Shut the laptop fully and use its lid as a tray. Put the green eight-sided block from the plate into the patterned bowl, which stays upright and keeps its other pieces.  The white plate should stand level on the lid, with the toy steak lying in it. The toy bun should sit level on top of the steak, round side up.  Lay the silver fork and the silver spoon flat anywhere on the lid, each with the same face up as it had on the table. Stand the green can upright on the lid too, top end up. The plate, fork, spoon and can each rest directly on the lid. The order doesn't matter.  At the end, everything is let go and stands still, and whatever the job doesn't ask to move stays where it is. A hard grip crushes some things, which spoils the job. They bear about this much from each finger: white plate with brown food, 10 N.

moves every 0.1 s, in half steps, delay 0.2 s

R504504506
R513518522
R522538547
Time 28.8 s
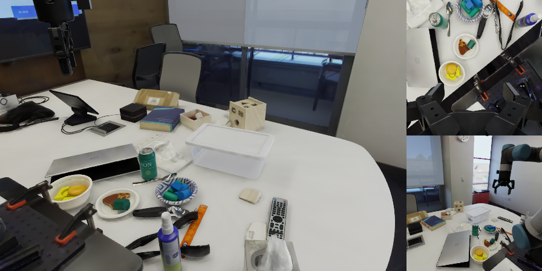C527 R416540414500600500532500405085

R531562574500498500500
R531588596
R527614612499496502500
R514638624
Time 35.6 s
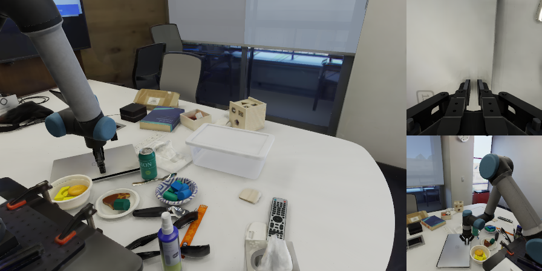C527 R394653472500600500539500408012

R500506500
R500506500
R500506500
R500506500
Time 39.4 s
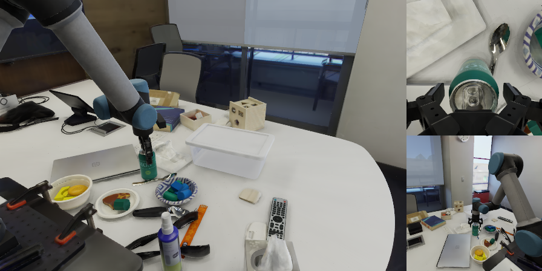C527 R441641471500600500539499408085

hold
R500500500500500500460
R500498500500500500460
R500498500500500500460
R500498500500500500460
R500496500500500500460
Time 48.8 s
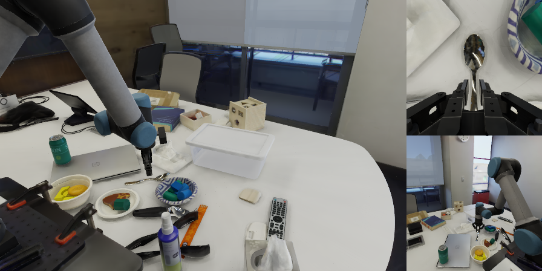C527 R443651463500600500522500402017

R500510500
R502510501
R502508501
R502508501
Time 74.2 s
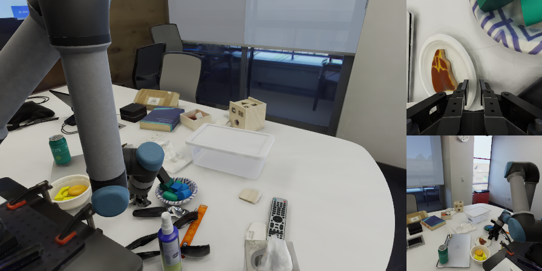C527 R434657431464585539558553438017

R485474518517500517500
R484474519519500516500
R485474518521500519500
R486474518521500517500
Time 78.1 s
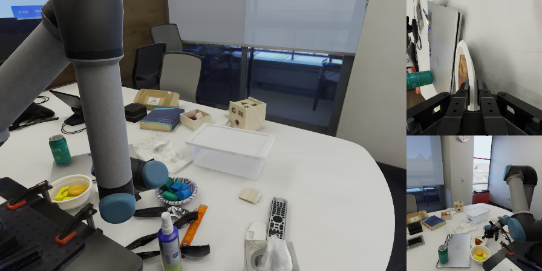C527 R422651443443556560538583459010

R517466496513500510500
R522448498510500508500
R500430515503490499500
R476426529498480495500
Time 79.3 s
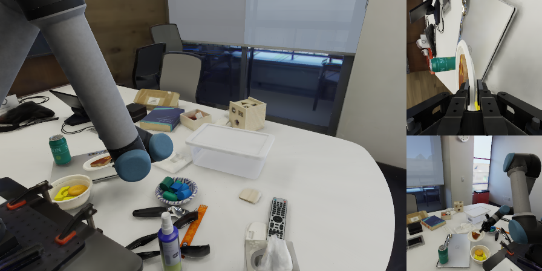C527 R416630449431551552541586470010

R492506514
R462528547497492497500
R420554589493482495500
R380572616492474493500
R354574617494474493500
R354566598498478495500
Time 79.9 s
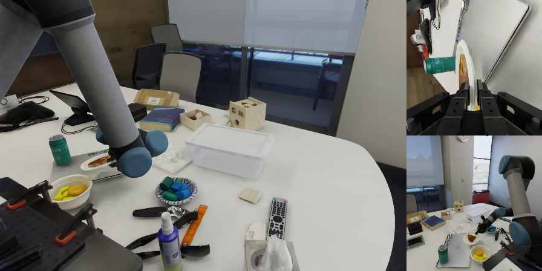C527 R405638462429555544547584471010

R392544563499486497500
R448522529500494500500
R486506508
hold
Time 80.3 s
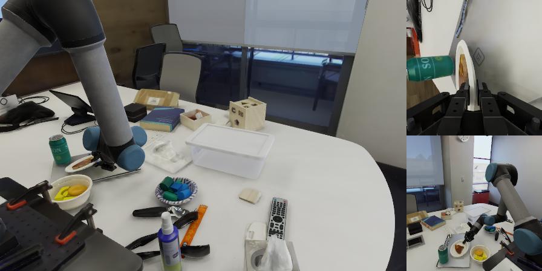C527 R384647476426557535552582475010

hold
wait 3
R498500499498500495514
R498500499497500492514
R503504497492500486513
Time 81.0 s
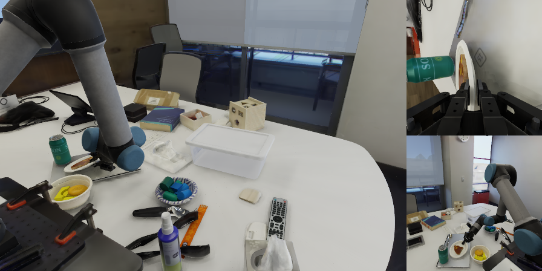C527 R384647476426558535552582475011

R511508494491500484500
R519510490491500479500
R521506489491500479500
R516508491490500477500
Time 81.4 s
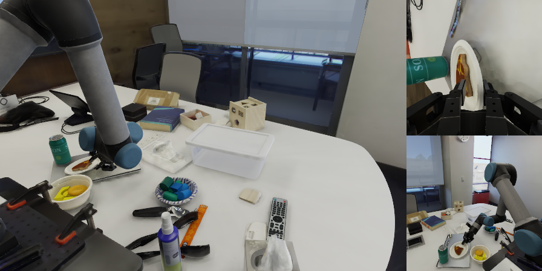C527 R385648475431565533558576471024

R509510493488500476500
R506512496489498474500
R506508496488498476500
R510502495493500484500
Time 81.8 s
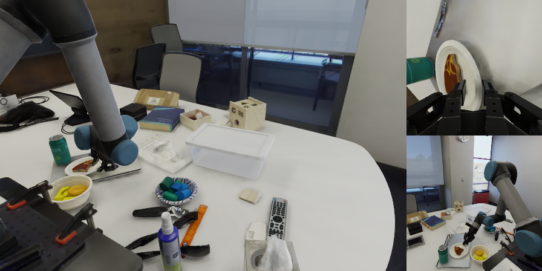C527 R388651474443577527569563466024

R513496494497500492500
R516494493
R510494495
R513474494
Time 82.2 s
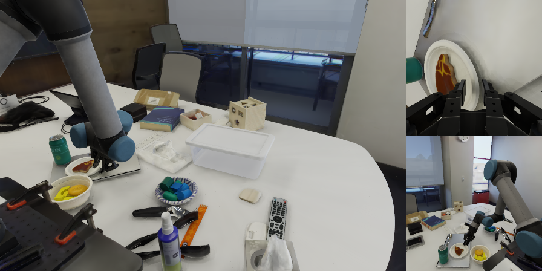C527 R390651473448582524574557464024

R516452491
R516458493
R508480497
hold
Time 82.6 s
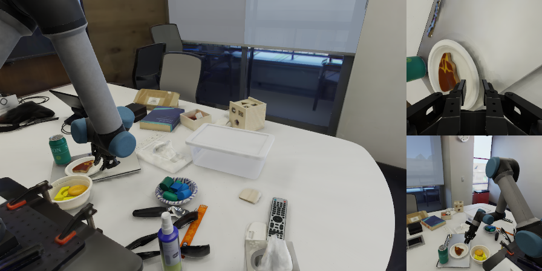C527 R392646472448582524574557465024

hold
R501488498500500500540
R501478498500500500540
R490444470496506494540
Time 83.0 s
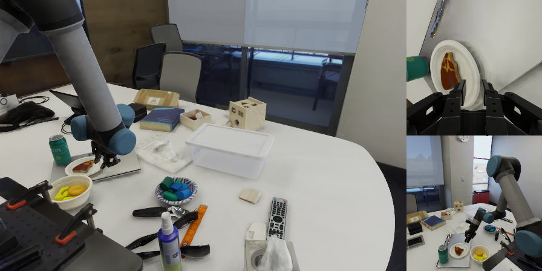C527 R392645472448582524574557465025

R478418442491512486535
R481434450492510488524
R491472479496504494512
hold
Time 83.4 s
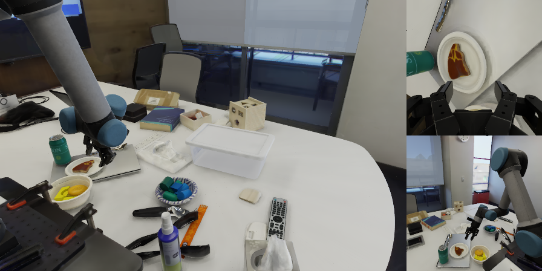C527 R390634464454586523575551458072

hold
hold
R496504494496502499500
R485512477488506493500
R473522455476514484500
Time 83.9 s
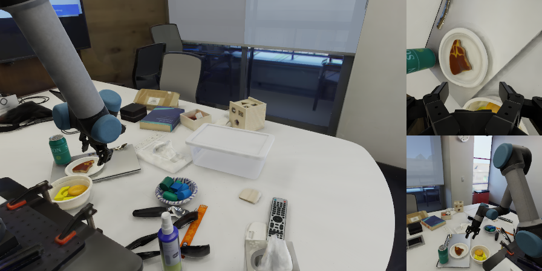C527 R390634464454586523575551458073

R463528436468522472500
R464528426464528465500
R471522420467532459500
R481512422473534459500
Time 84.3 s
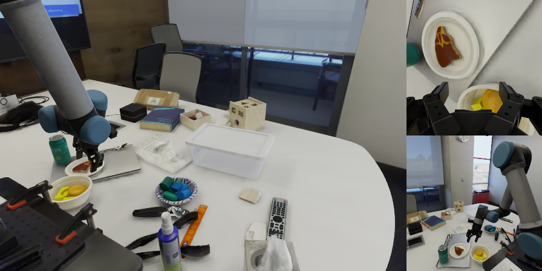C527 R384639454470595511575531442073

R488502431481534460500
R493496446490528466500
R497496464494518476500
R500496485498508489500
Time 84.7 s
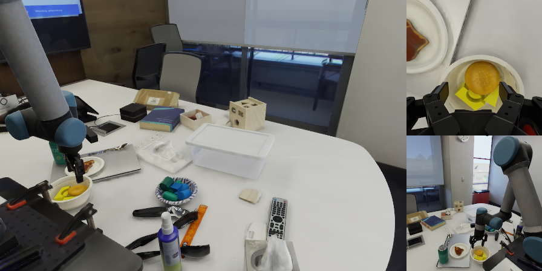C527 R381640441495600501565504424073

hold
hold
hold
hold
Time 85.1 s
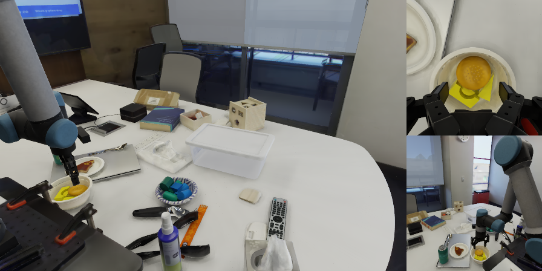C527 R381640439500600500563500422073

R503522503500492500500
R505568504500480500500
R505588504500476500500
R504560501500484500500
R502518501
hold
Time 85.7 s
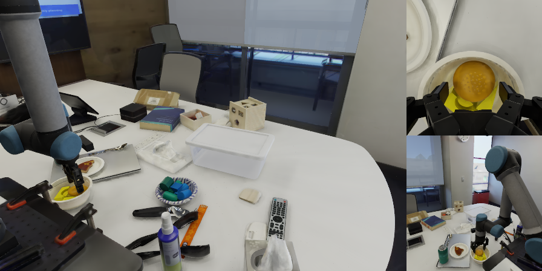C527 R382650440500600500570500429073

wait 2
R502502501
R502504501
R502506501
R501506503
R501506503
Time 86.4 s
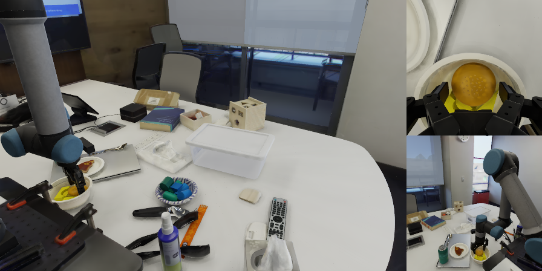C527 R382651440500600500571500430073

R501506503
R500506500
R502506501
R501504503
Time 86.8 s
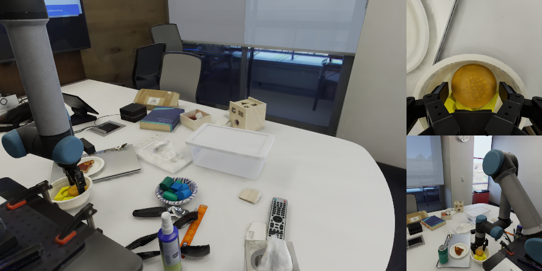C527 R382652440500600500571500430073

R503504503
R501504503
R503504503
R503504503
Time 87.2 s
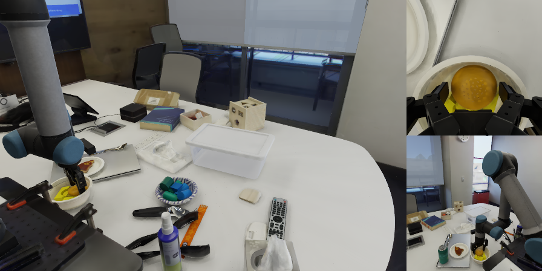C527 R383653440500600500571500430073

R503502503
R502504501
R503504503
R503504503
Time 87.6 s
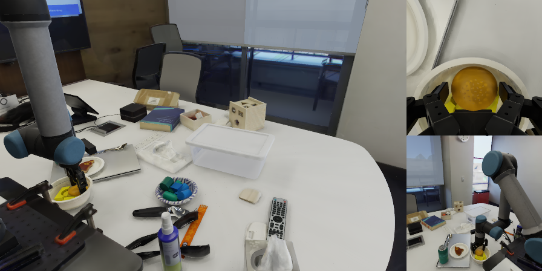C527 R383653441500600500571500430073

hold
hold
hold
hold
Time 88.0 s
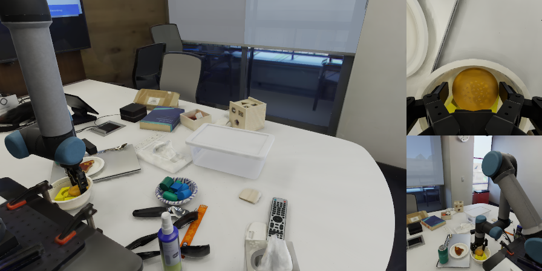C527 R383653441500600500571500430073

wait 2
R500500500500500500460
R500498500500500500460
R500496500500500500460
R500490500499500502460
R501460498499500502460
